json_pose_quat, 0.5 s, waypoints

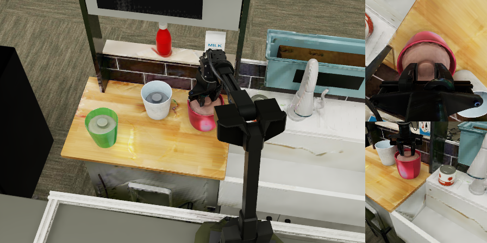R 334 120 237, 10 8 -99, -62 78 0, 25. Camera -338 68 1091, 57 9 -82, 16 -99 0
{"arm": {"position": [0.334, 0.120, 0.237], "rotation": [0.060, -0.329, 0.942, 0.023], "gripper": 0.025}}

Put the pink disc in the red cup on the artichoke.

{"arm": {"position": [0.334, 0.119, 0.231], "rotation": [0.061, -0.329, 0.942, 0.027], "gripper": 0.040}}
